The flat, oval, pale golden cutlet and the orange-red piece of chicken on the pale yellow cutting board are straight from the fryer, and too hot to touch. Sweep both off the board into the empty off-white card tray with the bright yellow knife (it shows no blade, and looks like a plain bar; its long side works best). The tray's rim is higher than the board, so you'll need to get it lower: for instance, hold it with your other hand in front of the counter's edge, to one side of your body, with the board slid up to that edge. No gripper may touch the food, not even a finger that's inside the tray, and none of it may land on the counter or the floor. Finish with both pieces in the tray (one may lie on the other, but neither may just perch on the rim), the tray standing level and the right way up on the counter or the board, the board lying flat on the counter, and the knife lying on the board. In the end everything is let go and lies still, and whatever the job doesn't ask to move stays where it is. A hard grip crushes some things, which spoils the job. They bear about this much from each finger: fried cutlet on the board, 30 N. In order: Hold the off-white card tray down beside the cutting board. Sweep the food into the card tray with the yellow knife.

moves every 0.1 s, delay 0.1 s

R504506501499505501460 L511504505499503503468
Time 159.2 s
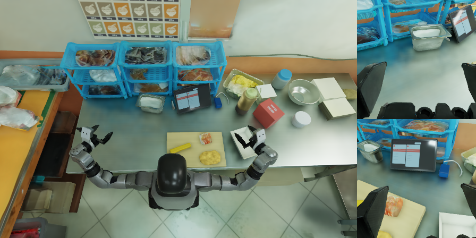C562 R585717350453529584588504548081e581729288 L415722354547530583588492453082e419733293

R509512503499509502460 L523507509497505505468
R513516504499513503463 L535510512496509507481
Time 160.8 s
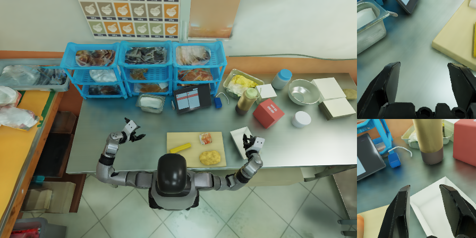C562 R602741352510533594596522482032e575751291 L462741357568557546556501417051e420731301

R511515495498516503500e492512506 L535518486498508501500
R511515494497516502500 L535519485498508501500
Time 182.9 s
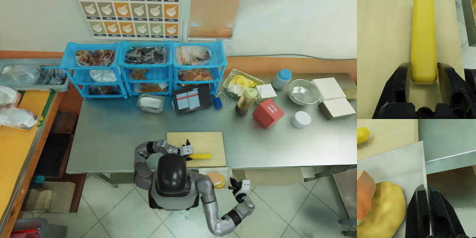C562 R580772303481550585595531503002e549737243 L527768331576566499500499400027e455750334

R501475501498500500498 L473496521502498499490e464488494
R501479507 L475496519502499497490
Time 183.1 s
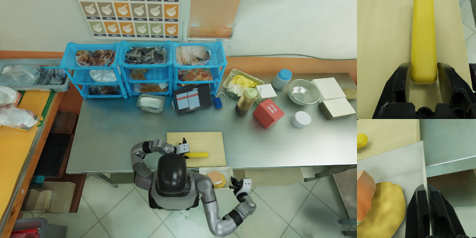C562 R580767303480551584595531503002e550734243 L520769336574567502503500400027e450749333

R501483512 L474496518501501497490
R500487512 L474497522503498498490
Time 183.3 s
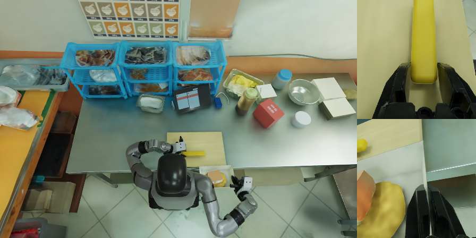C562 R580764305480551583595531504002e551732243 L515769337575566500502498400027e444747331

R499492519 L474495521503499498490
R499496525499502500498 L472495521
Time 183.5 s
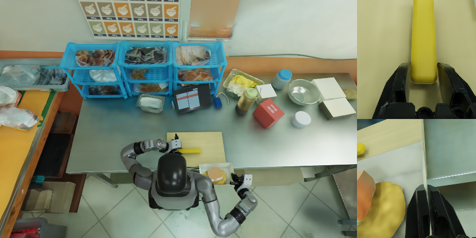C562 R579762308480552583595531503002e553731243 L511769340576565500502498400027e438745328

R499497525 L473496522
R498498528 L476498521
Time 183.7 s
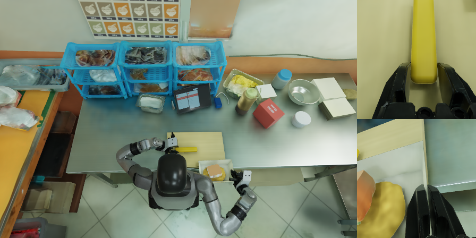C562 R578762313479552583595531504002e555731245 L505769343575566501502498400027e434744325

R498499533 L475499520
R499499527 L480500518
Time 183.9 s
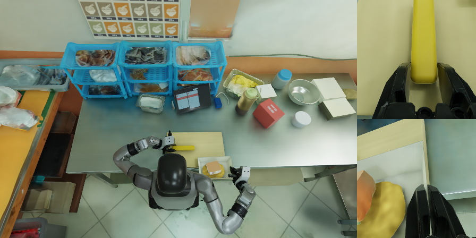C562 R578761318480553583595531504002e558732246 L502769345576565500502498400027e432742323

R499500527 L486500514
R499502532500503500498 L490502511
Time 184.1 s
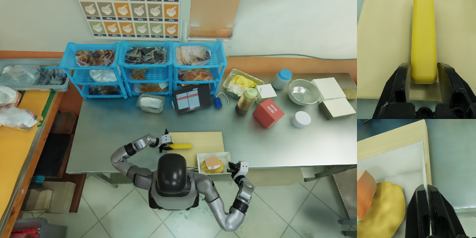C562 R578761322480553582595531503002e562733249 L500770347577564500501499400027e430742321

R497501527 L490503510
R498502524 L494503508
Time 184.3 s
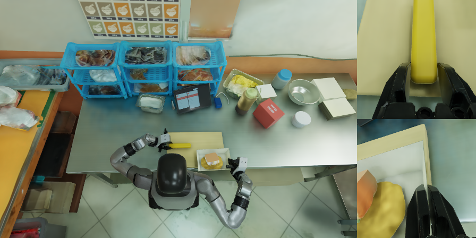C562 R576761329480553583595530504002e564734252 L498770348577564501502499400027e430742320

R500503523 L496504505
R499501526e515512520 L497504505
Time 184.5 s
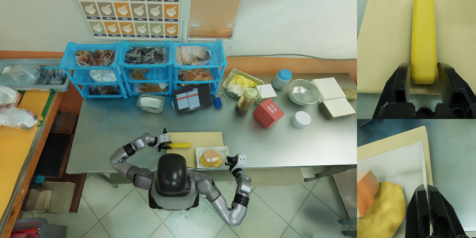C562 R576762333480553582595530504002e567735254 L498771348577564501502499400027e429742320

R501504520e510512516 L498502504
R502506516 L498500504
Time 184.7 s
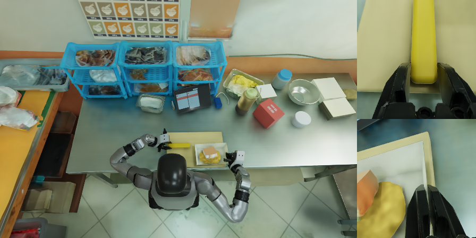C562 R575762336480553583595530503002e569737257 L498772349577564501502499400027e429742320

R502506513 L498500504
R502503510 L498500504
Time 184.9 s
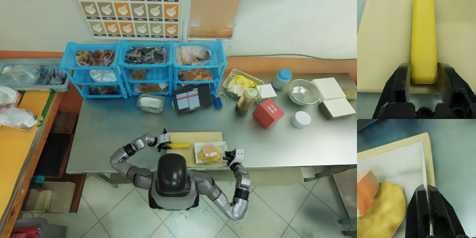C562 R575764338481554582595531502002e570738259 L498772349577564501502499400027e429742320

R502503507 L498500503
R503505506 L498500503
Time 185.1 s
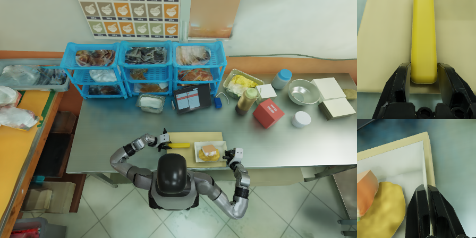C562 R575765339480555582595531502002e571739260 L498772349577564501502499400027e429742320

R504505506 L498500502
R505504504 L498500502
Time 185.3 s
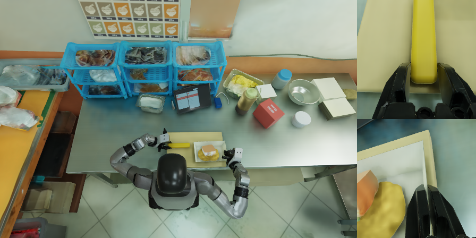C562 R574766340480554582595532502002e571739260 L498772349577564501502500400027e429742320

R504503503 L498500502
R505504503
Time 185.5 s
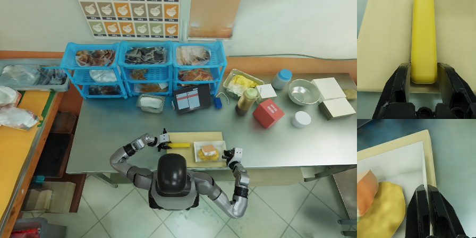C562 R574766340480554582595532502002e571740261 L497772349577564501502500400027e429742320

R504504503
R505503501
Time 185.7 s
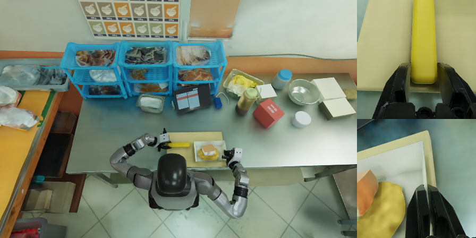C562 R574767340480553583595531503002e570740261 L497772349577564502502500400027e429742320

R505503500
R505502501
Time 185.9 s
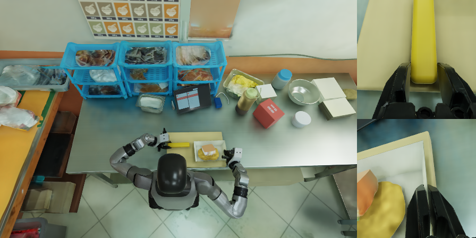C562 R574767340480552583595531503002e570740261 L497772349577564502502500400027e429742320

R504502501
R505502501
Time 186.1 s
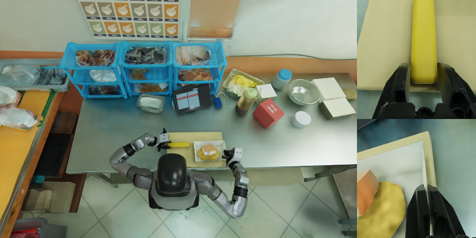C562 R574767340480552583595532503002e570740261 L497772349577564502502500400027e429742320

R504502500
R503502500
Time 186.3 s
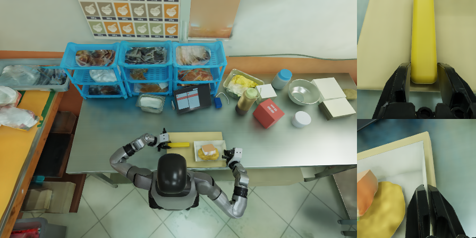C562 R575767341480552583595532503002e570741261 L497772349577564502502500400027e429742320

R502501500
R502501500
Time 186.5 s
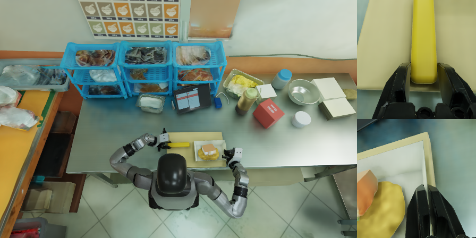C562 R575767341480552583595531503002e570741261 L497772349577564502502500400027e429742320

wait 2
R501501499499500500518 L500500500500500500523
R501501499499500500518 L500500500500500500523
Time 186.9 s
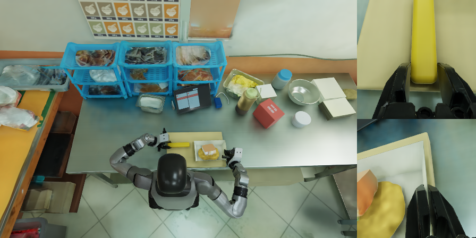C562 R575767341481552583595531502005e570741261 L497772349577564502503500400030e429742320

R500500500500500500514 L501500500500500500520
R498499500 L501499500
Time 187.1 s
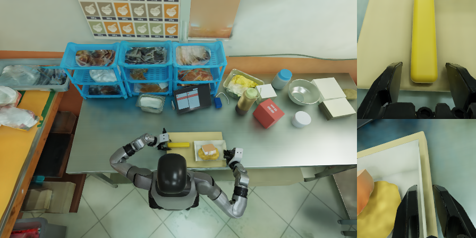C562 R576767341482553583595531501018e570741261 L497772349576564502503500400049e429742320

R498499500
R498499500
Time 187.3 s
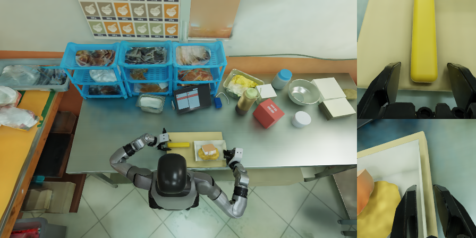C562 R576767341482553583595531501018e570741261 L497772349576565502503500400050e429742320

hold
hold
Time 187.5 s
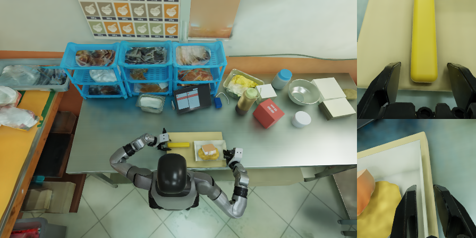C562 R575767341481552583595531502018e570741261 L497772350576565502503500400050e429742320

hold
R500496497 L500496499
R501493494 L498494499
R503486488 L494487499
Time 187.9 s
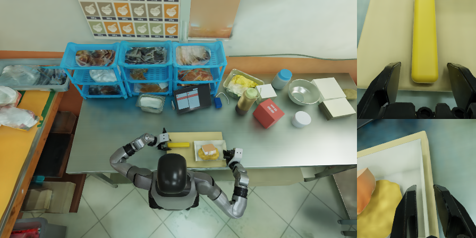C562 R576767339482553583595530502018e570740260 L497771350576564502503500400050e429742320

R503480484 L491481499
R505474478 L486474498
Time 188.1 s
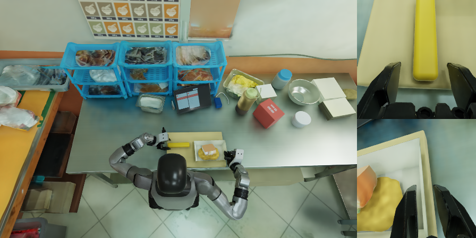C562 R576764336482554582595530501018e569738258 L495768350576565503503501400050e428740319

R505469475 L483470497
R506469474 L482470497
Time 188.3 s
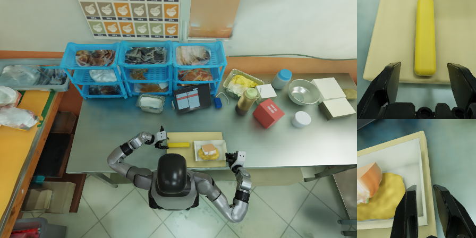C562 R578760332482554582595530501018e567734255 L492763350576565503504501400050e427736318

R505470476 L482472497
R504481486 L489482498
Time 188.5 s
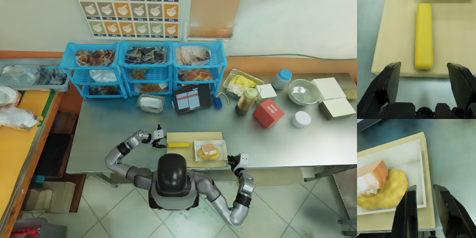C562 R578755327481554582595530502018e565731252 L489758349576565502503501400050e425733316

R502489494 L495491500
R501496499 L500497500
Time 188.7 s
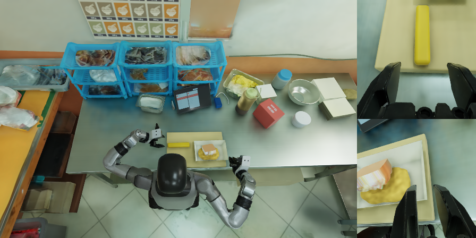C562 R578753326481553583595530503018e565730251 L488756349576565502502501400050e425732315

R502498499
R501499499
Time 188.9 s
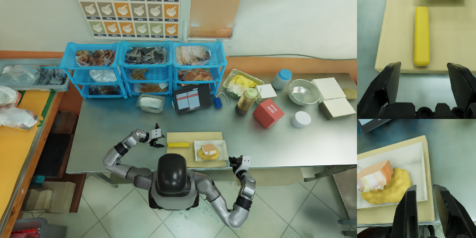C562 R578753326481553583595530503018e565730251 L488756349576565502502501400050e425732315

R502499499
hold
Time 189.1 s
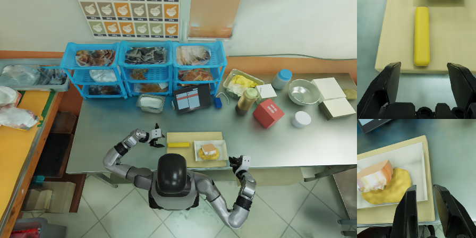C562 R578753326481552583595530503018e565730251 L488756349576564502503500400050e425732315

hold
hold
